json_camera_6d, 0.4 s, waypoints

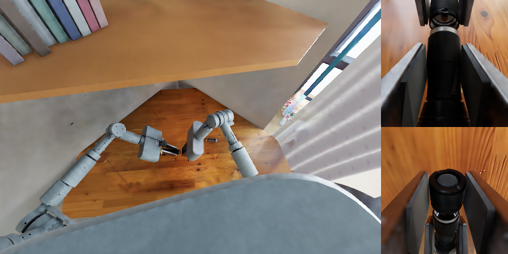R -27 125 835, -35 48 81, -2 86 -52, 28. L -86 125 837, 74 35 57, -2 86 -51, 26. Base. Head -15 60. Camera 856, 3 -51 -86
{"right": {"position": [-0.027, 0.125, 0.835], "rotation": [0.938, 0.196, 0.286, -0.022, 0.857, -0.516], "gripper": 0.028}, "left": {"position": [-0.086, 0.125, 0.837], "rotation": [0.669, -0.367, -0.647, -0.020, 0.860, -0.509], "gripper": 0.026}, "base": [0.000, 0.000, 0.000], "head": [-0.269, 1.046]}

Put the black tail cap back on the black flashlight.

{"right": {"position": [-0.042, 0.126, 0.837], "rotation": [0.941, 0.194, 0.279, -0.024, 0.856, -0.516], "gripper": 0.000}, "left": {"position": [-0.083, 0.125, 0.837], "rotation": [0.668, -0.367, -0.647, -0.022, 0.859, -0.511], "gripper": 0.000}, "base": [0.000, 0.000, 0.000], "head": [-0.268, 1.044]}
